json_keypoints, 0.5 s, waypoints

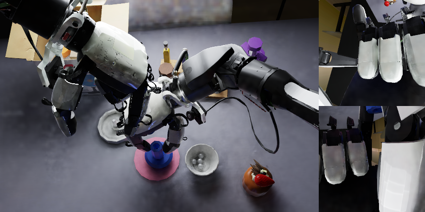R 387 52 58, -70 4 -71, -7 -100 2, 22, tips 40 95 67, 43 47 72, 22 73 5, 37 71 -9, 48 71 -25. L 344 115 263, -88 4 -46, 14 -93 -35, 69, tips 42 -119 73, 42 -26 77, 22 -72 11, 34 -72 -3, 47 -70 -18. Camera 136 -7 712, 47 7 -88, 1 -100 -8
{"right": {"points": [471.6, 47.9, 143.0, 388.7, 73.3, 57.4, 385.8, 31.1, 58.1], "thumb": [40.0, 94.9, 67.1], "index": [42.9, 46.7, 72.0], "middle": [22.1, 73.5, 4.7], "ring": [36.7, 71.4, -9.1], "little": [48.4, 70.5, -25.3]}, "left": {"points": [450.7, 110.0, 318.7, 350.7, 73.9, 247.5, 338.3, 156.1, 278.6], "thumb": [41.7, -119.5, 73.1], "index": [42.1, -25.6, 77.0], "middle": [21.9, -72.3, 10.9], "ring": [34.5, -71.7, -3.2], "little": [47.1, -70.1, -18.2]}}

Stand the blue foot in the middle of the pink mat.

{"right": {"points": [469.3, 53.2, 133.2, 385.9, 70.3, 47.5, 384.7, 42.5, 47.6], "thumb": [40.1, 95.1, 67.2], "index": [42.9, 46.6, 72.1], "little": [48.3, 70.5, -25.4]}, "left": {"points": [450.7, 110.1, 318.6, 351.1, 71.3, 246.4, 337.8, 159.1, 279.6], "thumb": [41.8, -118.7, 73.0], "index": [42.3, -26.5, 76.9], "ring": [34.4, -71.7, -3.3]}}
